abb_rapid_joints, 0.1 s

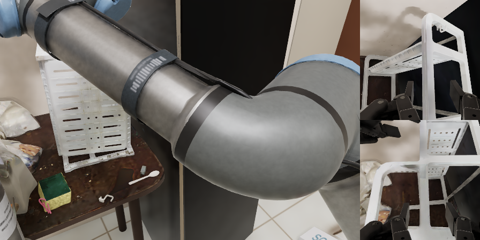R joints -25 -132 -34 -67 72 28, 583 354 436, 53 37 -76, 51 -86 -6, 48. L joints -59 -98 -88 -46 60 -22, 707 473 434, 71 -16 -68, 41 -70 59, 48. Camera -101 -70 698, 79 17 -58, 21 -98 0
T_ROB_R: MoveAbsJ [-25.3,-132.3,-33.9,-67.4,71.5,28.1], vmax, fine, tool0;
T_ROB_R: g_MoveTo 48.5;
T_ROB_L: MoveAbsJ [-58.9,-97.6,-88.4,-46.2,60.2,-21.7], vmax, fine, tool0;
T_ROB_L: g_MoveTo 47.9;

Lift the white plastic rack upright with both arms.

T_ROB_R: MoveAbsJ [-26.0,-136.0,-31.2,-66.1,72.0,27.5], vmax, fine, tool0;
T_ROB_R: g_MoveTo 47.6;
T_ROB_L: MoveAbsJ [-60.3,-101.1,-88.3,-42.2,60.3,-22.8], vmax, fine, tool0;
T_ROB_L: g_MoveTo 47.6;
